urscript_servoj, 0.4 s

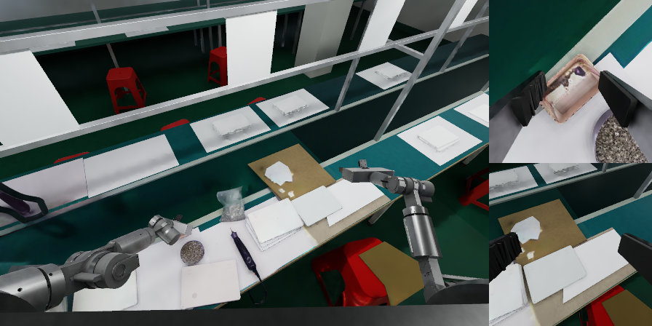R joints 108 -68 -70 -77 13 52 -10, 723 -521 374, 76 -1 -65, 0 -100 2, 96. L joints 52 96 -104 -7 38 26 -22, 603 280 57, 37 -13 -92, -29 -96 1, 53. Torso joints 408. Base. Camera 60 -2 1173, 66 -3 -75, -2 -100 2
servoj([1.8886, -1.1819, -1.2226, -1.3422, 0.2294, 0.9075, -0.1792]) # right
rq_move(0) # right
servoj([0.8995, 1.6840, -1.8096, -0.1153, 0.6710, 0.4575, -0.3855]) # left
rq_move(113) # left
set_torso([0.408])
set_base([0.000, 0.000, 0.0000])

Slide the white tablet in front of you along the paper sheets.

servoj([1.8950, -1.1802, -1.2198, -1.3745, 0.2252, 0.9478, -0.1756]) # right
servoj([0.6937, 1.6677, -1.7870, 0.1609, 0.6885, 0.5483, -0.5315]) # left
rq_move(1) # left
set_torso([0.395])
